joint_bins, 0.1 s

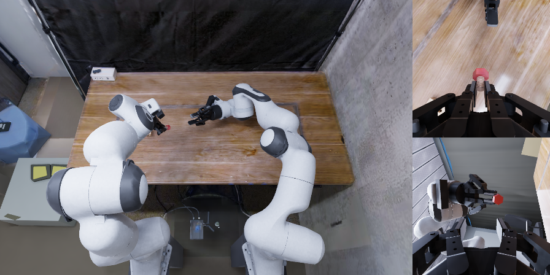R joints -18 74 36 -72 55 80 -86, 570 62 181, -46 84 28, -13 25 -96, 46. L joints 16 -1 -16 -140 -40 145 47, 516 204 196, 20 -36 -91, -87 -50 1, 11. Camera -91 2 1246, 46 0 -89, -1 -100 0

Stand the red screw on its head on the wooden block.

127 131 127 137 127 122 133 138 127 137 130 138 156 123 106 0
